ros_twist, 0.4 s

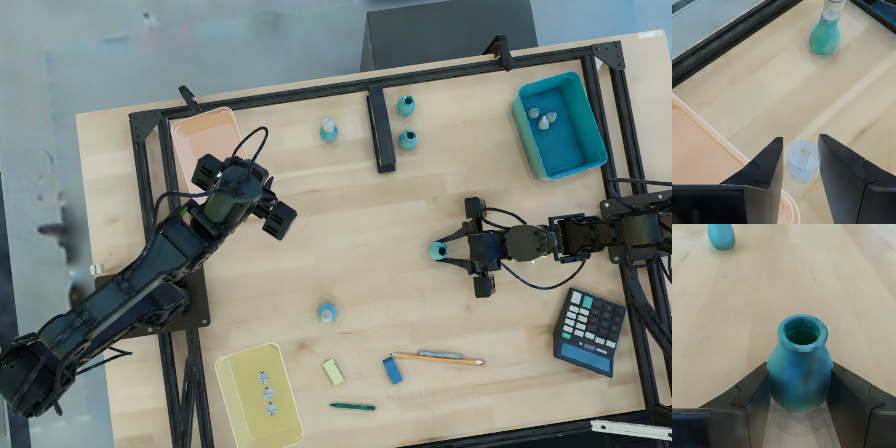R 13 -75 26, 5 88 -48, 100 -5 1, 28. L 189 242 108, 48 -42 -77, -67 -74 -1, 19. Camera 34 131 1009, 6 -1 -100, -15 -99 0

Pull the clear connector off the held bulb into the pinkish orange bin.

right_twist: {linear: {x: 0.000, y: 0.000, z: 0.000}, angular: {x: 0.00, y: 0.00, z: 0.00}}
right_gripper: {position: 0.015}
left_twist: {linear: {x: 0.070, y: 0.119, z: 0.004}, angular: {x: 0.12, y: 0.16, z: 0.33}}
left_gripper: {position: 0.006}
